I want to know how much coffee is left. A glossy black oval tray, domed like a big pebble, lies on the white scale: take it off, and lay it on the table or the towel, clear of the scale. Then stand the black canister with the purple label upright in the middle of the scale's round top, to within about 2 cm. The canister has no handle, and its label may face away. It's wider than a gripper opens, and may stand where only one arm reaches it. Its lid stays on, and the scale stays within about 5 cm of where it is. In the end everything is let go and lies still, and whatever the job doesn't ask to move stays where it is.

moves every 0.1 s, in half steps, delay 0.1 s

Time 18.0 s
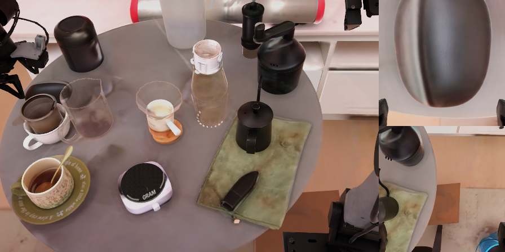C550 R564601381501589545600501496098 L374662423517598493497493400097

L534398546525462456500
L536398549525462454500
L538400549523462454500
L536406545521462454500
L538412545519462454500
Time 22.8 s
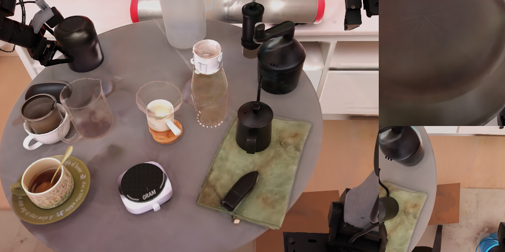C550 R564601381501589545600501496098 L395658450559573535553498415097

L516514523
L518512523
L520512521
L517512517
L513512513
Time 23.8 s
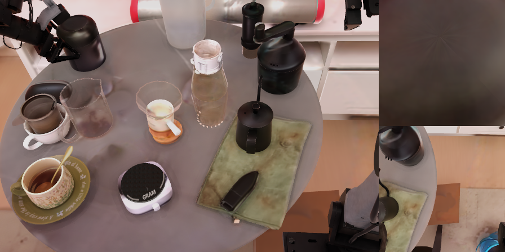C550 R564601381501589545600501496098 L398659454559572536553499415097

L500510500
L500508500
L498506500
hold
L498494500
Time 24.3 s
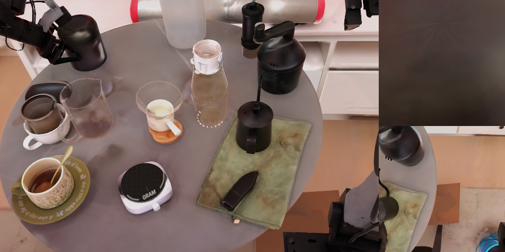C550 R564601381501589545600501496098 L399661454558573535554498416097

L498494500
L498494500
L498494500
L498494500
L498494500
L500494500
L500494500
L500494500
L500494500
L500494500
L500496500
L500496500
L500496500
L500496500500500500471
L498496500500500500471
L500496500500500500473
L500496500500500500473
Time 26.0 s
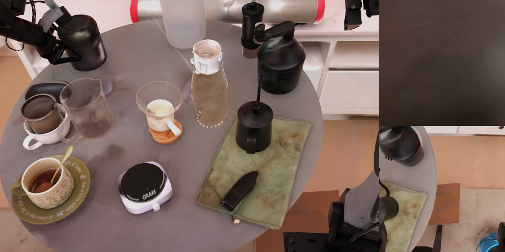C550 R564601381501589545600501496098 L399661454558573535554498416096

L500496500500500500473
L500496500
L500496502
L500496502
L500496502
L500496502
L500496502
L500496502
L500496502
L500496502
L500496502
L500496502
L500496502
L500496502
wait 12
L500484502
L500468502
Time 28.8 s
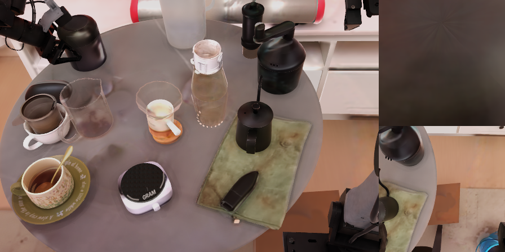C550 R564601381501589545600501496098 L398660453557574534554497416096

L504444498
L508422495506500498490
L516394473508506497490
L526366452512512495490
L539350435515516493490
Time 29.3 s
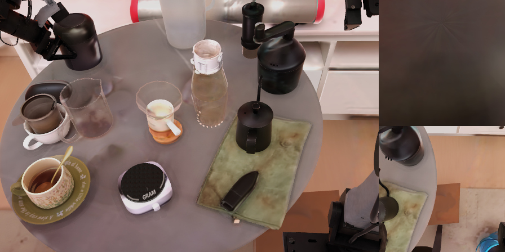C550 R564601381501589545600501496098 L397655449555578530554494416096

L546350424517520493490
L547370410512522493490
L547392402508524493490
L548410396506524494490
L548420390504524494490
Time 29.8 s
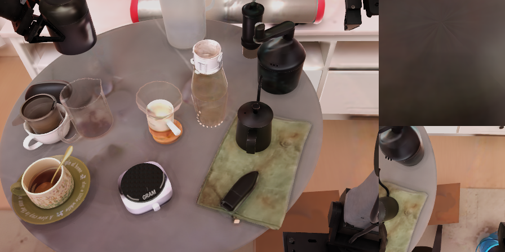C550 R564601381501589545600501496098 L405627432559575529545499411096

L546440390502522494490
L540460399500520494490
L537476405498518496490
L535490405494516496490
L535496405494514496490
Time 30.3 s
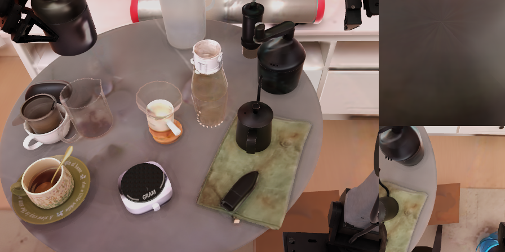C550 R564601381501589545600501496098 L411615415563574525536501407096

L533498405494514498490
L533504405494512498490
L533510405496512498490
L531514407494510498490
L531518413496510500490
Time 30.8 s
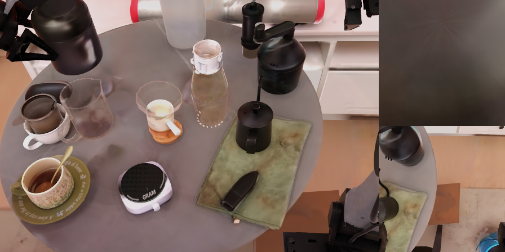C550 R564601381501589545600501496098 L418613397566573518526501403096

L534524415496508500490
L534528417494508500490
L532534417494508502490
L534538421494508502490
L534540423494506502490
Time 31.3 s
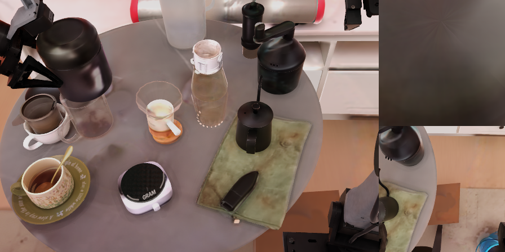C550 R564601381501589545600501496098 L427615377568573511516501401096

L536548427494506502490
L537552431494506502490
L537556433494506504490
L537560437496504504490
L538564441496504504490
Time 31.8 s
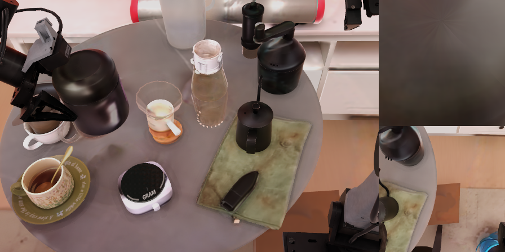C550 R564601381501589545600501496098 L435621364569572505508500400096

L538566445496504504490
L536572449496504506490
L537580455496504506490
L533586463497504510490
L522584474495502512490
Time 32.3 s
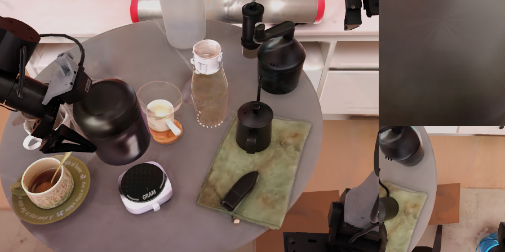C550 R564601381501589545600501496098 L445629351571570500500501400096

L515578483497500510490
L509570487499500508490
L505566488499500508490
L503564488497500510490
L503560492497498510490
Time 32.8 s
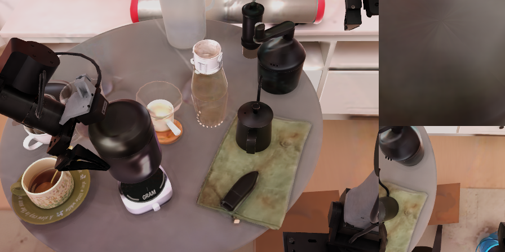C550 R564601381501589545600501496098 L449637349570571498497500400096

L501556492497498508490
L499554492499498508490
L499556492499500508490
L499556492499500510490
L497552492499498510490
